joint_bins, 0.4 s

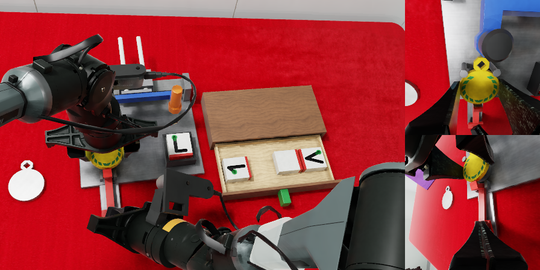R joints 65 112 -34 24 -34 47, 219 33 34, 54 56 -63, 3 -76 -65, 0. L joints -38 119 -82 -3 54 -41, 327 45 40, 6 1 -100, 7 -100 -1, 55. Camera 4 4 690, 46 -17 -87, -11 -99 13

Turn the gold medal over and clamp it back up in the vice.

128 128 128 128 128 128 0 137 139 103 111 162 143 106
